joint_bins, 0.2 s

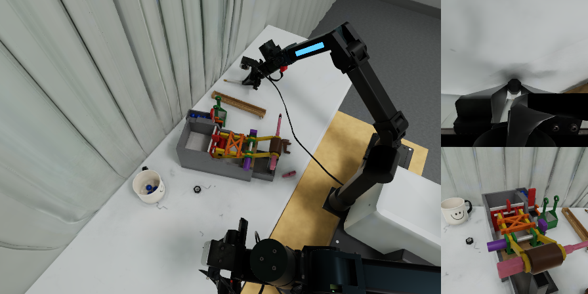R joints -17 147 103 -9 -22 -29, 589 -347 17, 61 23 -76, -35 94 1, 19. L joints 25 42 34 -21 3 0, 266 376 284, 79 34 -51, -40 92 -1, 42. Camera 192 420 874, 30 -42 -86, -83 -56 -1

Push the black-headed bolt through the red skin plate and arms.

128 128 128 128 128 128 0 128 128 128 128 128 127 131
